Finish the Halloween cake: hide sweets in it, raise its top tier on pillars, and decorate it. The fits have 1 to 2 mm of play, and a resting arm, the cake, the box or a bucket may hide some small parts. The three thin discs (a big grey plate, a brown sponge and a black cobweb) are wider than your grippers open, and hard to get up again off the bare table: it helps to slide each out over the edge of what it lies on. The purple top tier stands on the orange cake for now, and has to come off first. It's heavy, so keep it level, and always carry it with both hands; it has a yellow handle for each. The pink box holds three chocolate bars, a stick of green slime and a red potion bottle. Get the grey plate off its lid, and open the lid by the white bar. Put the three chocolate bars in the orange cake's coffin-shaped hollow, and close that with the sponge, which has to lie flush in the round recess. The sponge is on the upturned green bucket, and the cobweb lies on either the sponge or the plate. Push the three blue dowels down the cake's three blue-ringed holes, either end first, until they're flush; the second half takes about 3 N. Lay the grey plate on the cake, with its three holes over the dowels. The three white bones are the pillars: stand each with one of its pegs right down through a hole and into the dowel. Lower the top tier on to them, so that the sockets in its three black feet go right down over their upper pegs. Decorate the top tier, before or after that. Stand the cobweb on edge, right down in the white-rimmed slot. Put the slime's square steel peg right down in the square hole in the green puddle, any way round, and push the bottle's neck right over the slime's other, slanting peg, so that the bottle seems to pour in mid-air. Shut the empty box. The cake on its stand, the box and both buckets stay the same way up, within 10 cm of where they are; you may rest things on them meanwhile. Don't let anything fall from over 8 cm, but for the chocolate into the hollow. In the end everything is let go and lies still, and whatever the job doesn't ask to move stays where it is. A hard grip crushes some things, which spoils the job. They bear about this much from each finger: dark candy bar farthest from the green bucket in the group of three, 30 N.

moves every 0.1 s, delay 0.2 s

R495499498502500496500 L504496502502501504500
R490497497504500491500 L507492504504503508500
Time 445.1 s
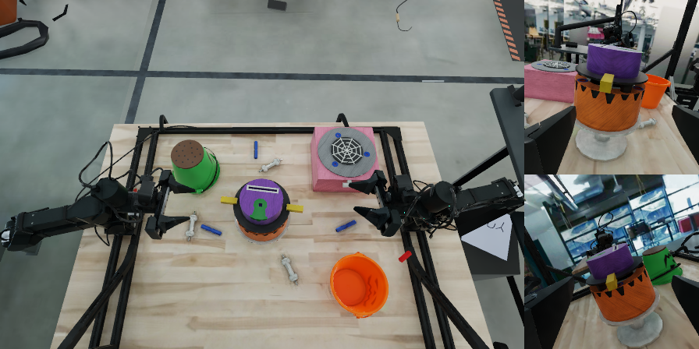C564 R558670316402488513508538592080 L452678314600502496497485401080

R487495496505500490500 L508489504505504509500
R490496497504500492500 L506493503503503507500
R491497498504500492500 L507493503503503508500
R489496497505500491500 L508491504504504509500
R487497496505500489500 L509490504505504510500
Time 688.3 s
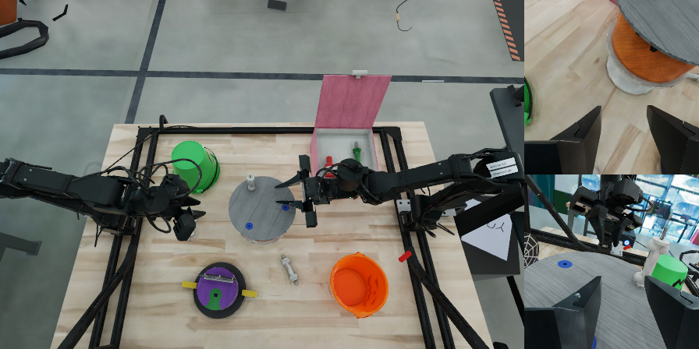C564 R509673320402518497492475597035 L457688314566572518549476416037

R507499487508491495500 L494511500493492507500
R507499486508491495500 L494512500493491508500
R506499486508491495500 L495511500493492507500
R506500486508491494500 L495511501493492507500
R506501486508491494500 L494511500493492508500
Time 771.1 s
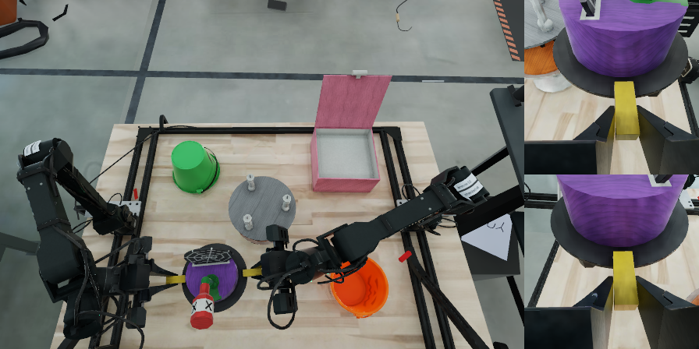C564 R495675271420559493490500600016 L449674265580559507509500400016

R502489506500498500490 L503491503500498500490
R503488507 L504490504
R503485510500498501490 L504487505499497499490
R503486509500497501490 L504487504500497500490
R503487510500497501490 L504487505500497500490
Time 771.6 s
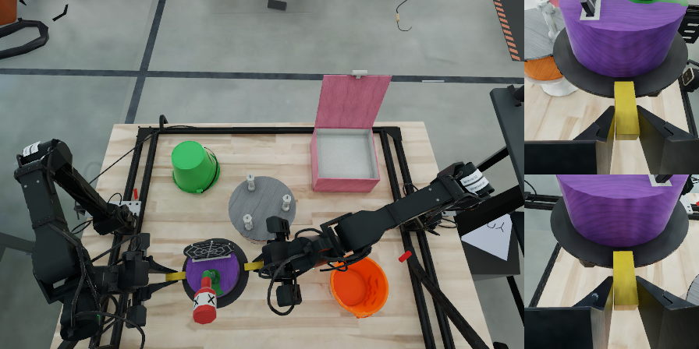C564 R496670274420560490487500599016 L451669267580559510512500401016

R504485510500498501490 L504487505500497500490
R504487510500498500490 L504488505499498499490
R502490506 L504491504
R503491508500498501490 L504493505500498500490
R504491510500497501490 L505492506500497500490
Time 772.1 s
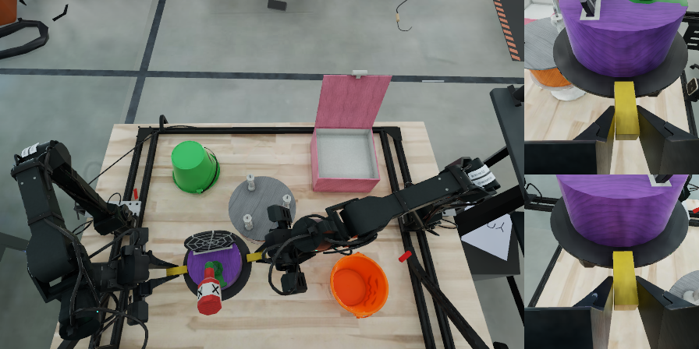C564 R498665279421560486483500598016 L453664269580559514517500401016

R504490513 L506490507500497500490
R505489512500498501490 L506491507500497500490
R505489511500497501490 L506491508500497499490
R505490512500497501490 L506492508500497500490
R505490512500497501490 L506491507499497500490
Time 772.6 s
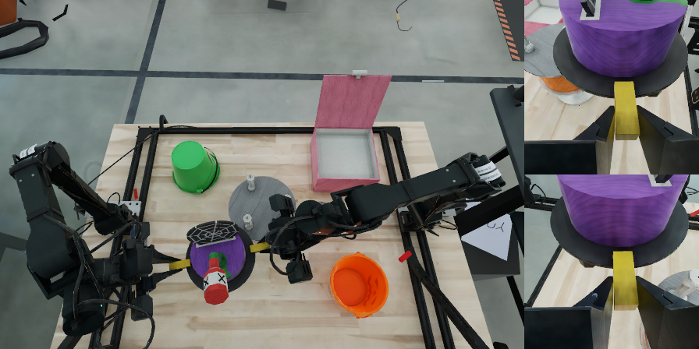C564 R500661284422560483478499598016 L455660272579559517521500402016

R505492513 L507492508500497499490
R506493513500497500490 L507495509
R506493514 L507495510500498500490
R506493514500498501490 L507494510500497500490
R506494514500497501490 L508495509500497500490
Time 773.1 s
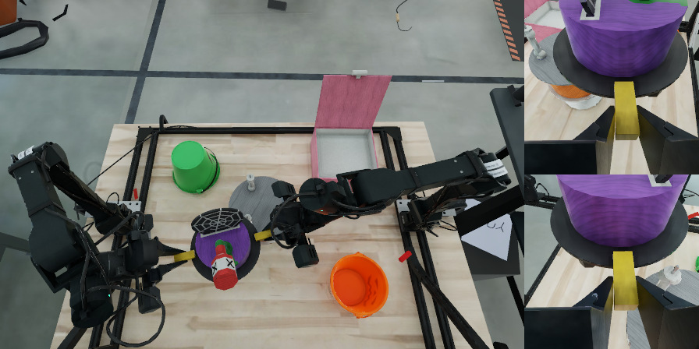C564 R503658290423560479474499596016 L459657277578559521526500403016

R506495514500497501490 L508495509500497499490
R506494514500498501490 L508495510500497499490
R504494509 L505496507
R504495510500498501490 L505496507499498500490
R505496513 L507497509499498500490
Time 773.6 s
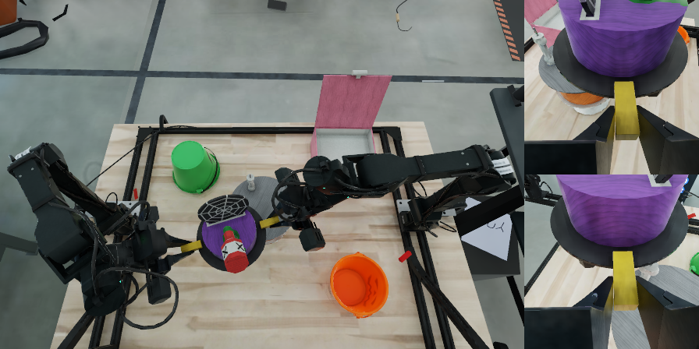C564 R505656296423560476470499595016 L462656281577559524530500405016

R506497514500498501490 L508497510500497499490
R506497514500497501490 L508499510
R506498514 L508498510500498500490
R507498514500498500490 L508498510500497500490
R507498514500498500490 L508498509
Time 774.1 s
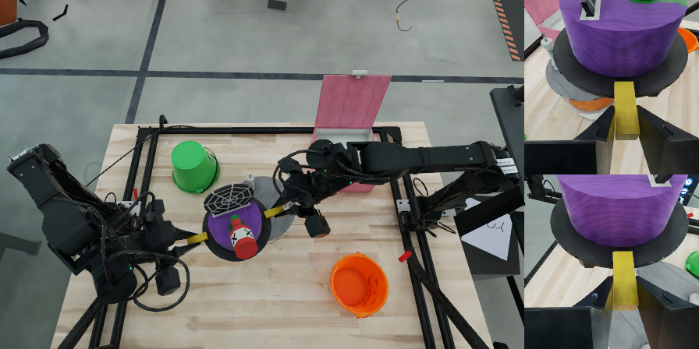C564 R508655303424559473466500594016 L465655286576559527534500406016

R505498511 L506498508500498499490
R505499511500498501490 L506499508
R505500512 L507500509500498500490
R507499514500498500490 L508499510
R507499513 L508499509500498499490
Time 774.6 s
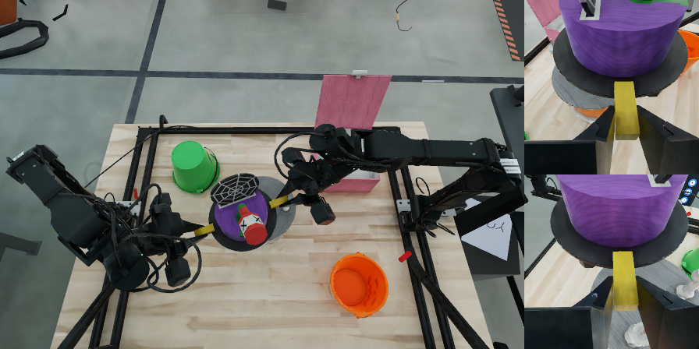C564 R511655309425559470462499593016 L469655290575559530537500407016

R506498514500498501490 L509500510500498499490
R506500513 L508500510500498500490
R506499513500498501490 L508500509500498500490
R505500511 L507499507
R505499510500498500490 L506500507500498499490
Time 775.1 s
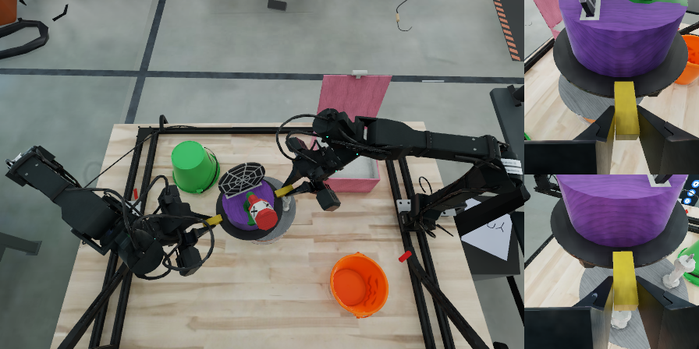C564 R514656315426559467459500591016 L473655295574559533540500409016

R504500509 L506500507
R504499509 L506500506500498500490
R504500508500499501490 L505500505
R503499507 L505500505
R503500507 L504500505
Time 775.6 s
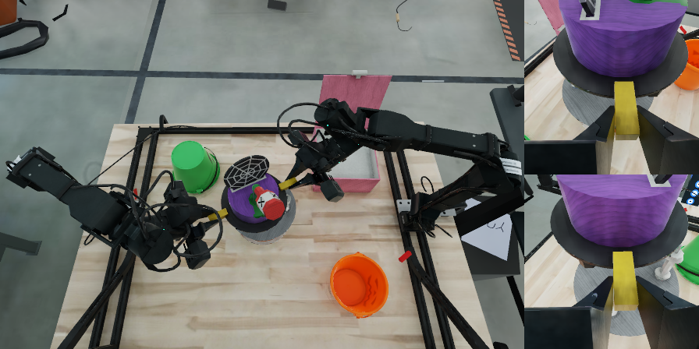C564 R516656320427559465457500590016 L475656298573559535543500410016

R503500506500499500490 L504500504500499499490
R503499505 L504500504
R502498505 L503500503
R502499505 L502500503
R502499504500499501490 L503499503500499500490
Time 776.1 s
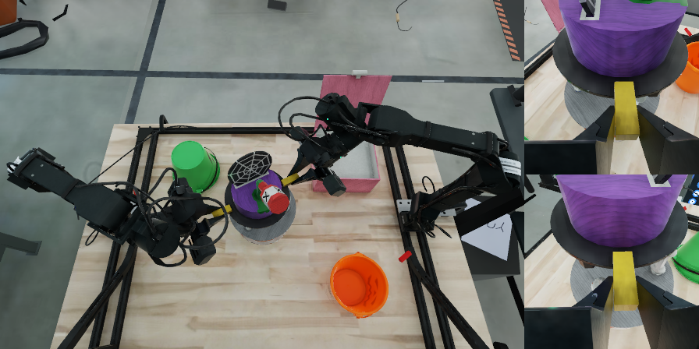C564 R517656322428559464456500590016 L477656300572559536544500410016

R502499505 L503499503
R502499504 L503499503
R502499505 L503500503
R502500504500499500490 L503500503500499499490
R502500504 L503500503
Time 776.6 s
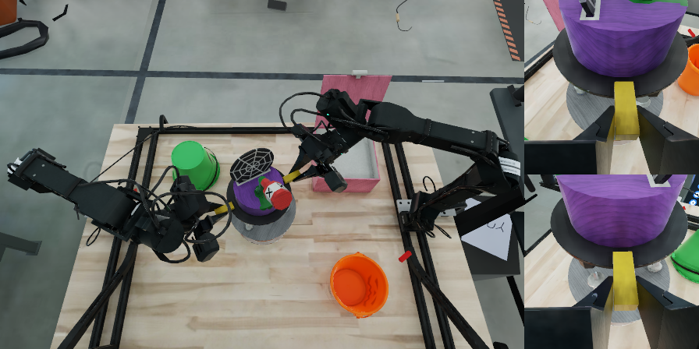C564 R518656325428559464455500589016 L478656302572559537545500411016

R502499504 L503500503
R502499504 L503499503500499500490
R501499503 L502499502
hold
hold
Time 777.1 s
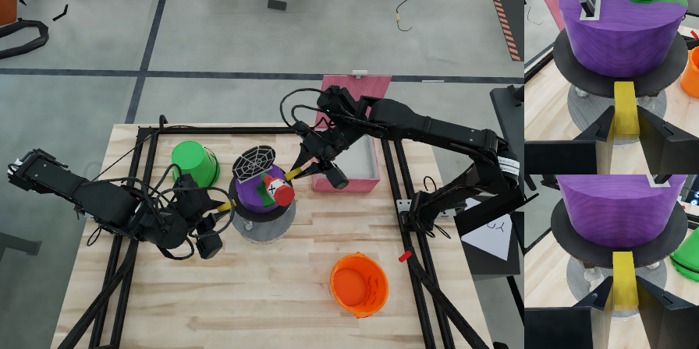C564 R519657326428559463454500589016 L479656303571559538546500411016

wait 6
R500501500 L500501500
R500502500 L500503500
R500504500 L499504500
R500504500 L500505499
R500504500 L500504500
R500504500 L500504500
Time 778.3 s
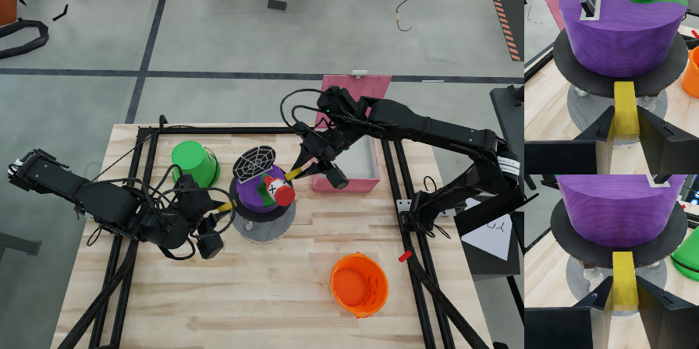C564 R519658326428559463454500589016 L479658303571559538546500411016

R500504500 L500504500
R500503500 L499504500
R500503500 L500504500
R500504500 L500505500
R500504500 L500505500
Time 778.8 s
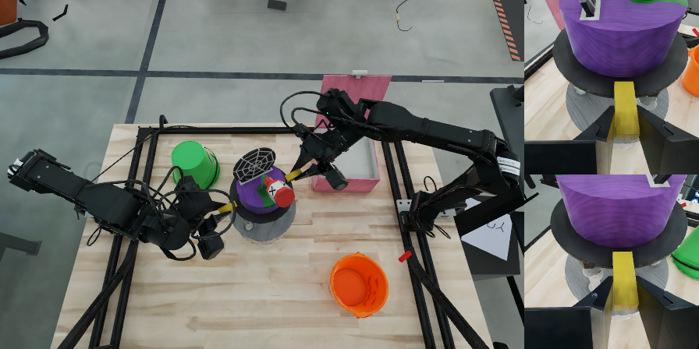C564 R519659326428559463454500589016 L480659303571559538546500411016

R500505499 L500505500
R500503500 L500503500
R500503500 L499503500
R500503500 L499504500
R500504500 L500505500
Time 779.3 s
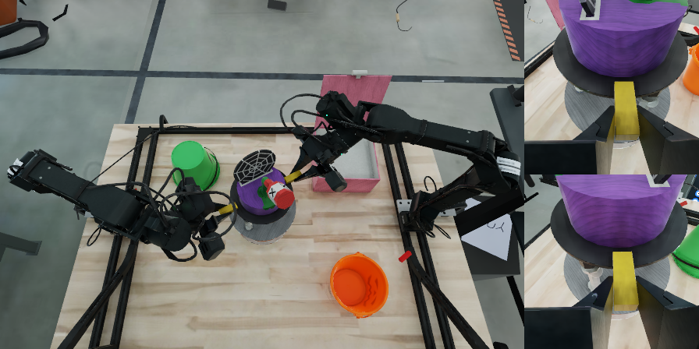C564 R519661326428559463454500589016 L480661303572559538546500411016

R500503500 L500504500
R500503500 L500503500
R500503500 L500504500
R500505500 L499505500
R500503500 L499503500
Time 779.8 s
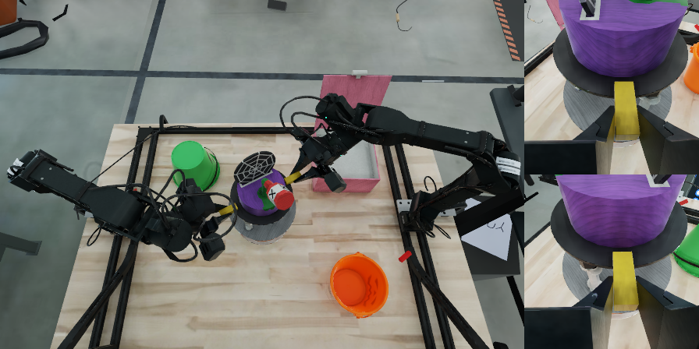C564 R519663326428559463454500589016 L480663303571559538546500411016

R500502500 L500502500
L500503500
R500502500
L500502499
hold
L500502500
hold
R500501500501500499525 L500501500500500500525
R500502500501500499525 L500501500500501500525
R500501500500500500520 L500501500500501500520
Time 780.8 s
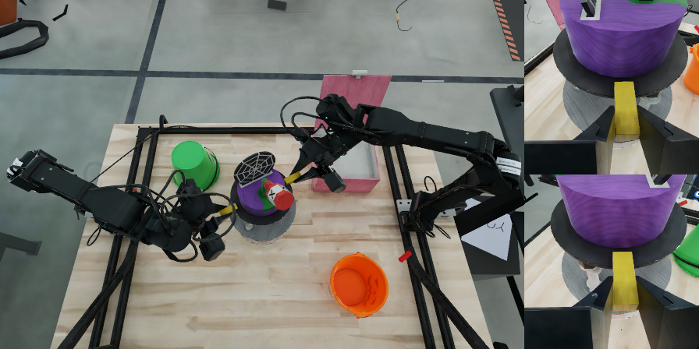C564 R519663326428558463454500589019 L480663303572558538546500411019

hold
hold
hold
hold
R504496502500501500500 L495496498
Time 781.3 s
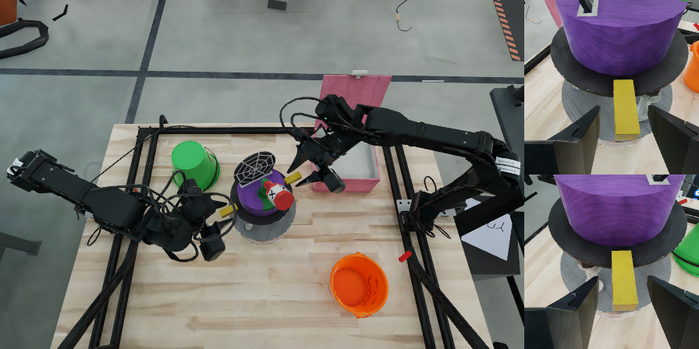C564 R519664327428559463454499589039 L480664303572559537546500411039

R509494505500502500500 L491493496501499498500
R511492508500503500500 L490491495
R511492508500503500500 L490491495501500497500
R510492507500503500500 L490491495
R510492507500503500500 L490491495501500497500
R507494505 L493493496
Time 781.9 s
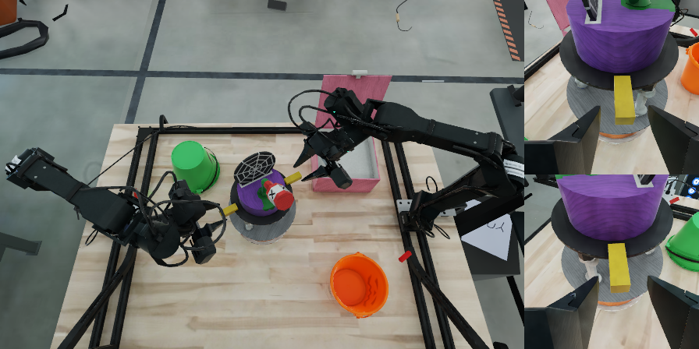C564 R524660330426559467458500591039 L475660301574555538545500411039

R507496507500506499521 L494492497503500495500
R508496510500510499521 L494490498504500492500
R509496513499513499513 L493488497505499490500
R506497510499509500500 L495492498504499492500
R506497510499509500500 L495493498504500493500
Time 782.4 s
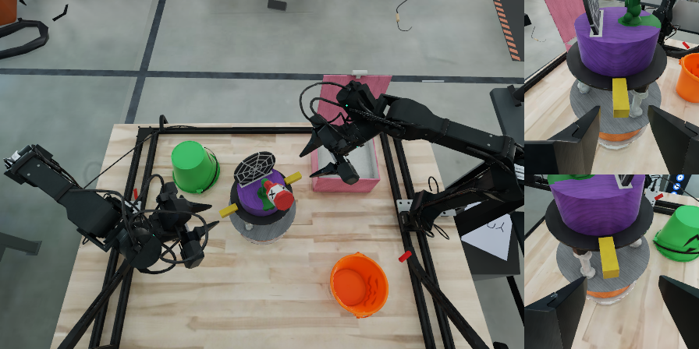C564 R528657334423559476470500595059 L472655299579545541546500411039

R507497511499510499500 L495491498504500492500
R508498513500512499500 L494489497505500490500
R506498510500510500500 L495491498504499492500
R507498510499510499500 L495492498504500493500
R507497512499510499500 L495491498505500492500
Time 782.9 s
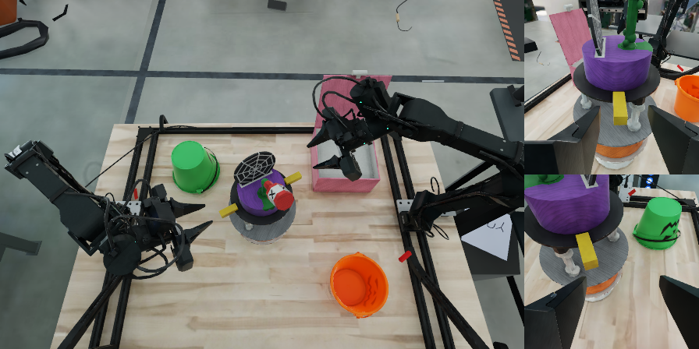C564 R532655339420560489487500599059 L469650297585530544546500411039

R508497514500511499500 L494490498505500491500
R507497512500510500500 L495491498504499492500
R507498512499510500500 L494491498504499492500
R508498512499510500500 L494491497505500491500
R508497514500511499500 L494490497505501491500
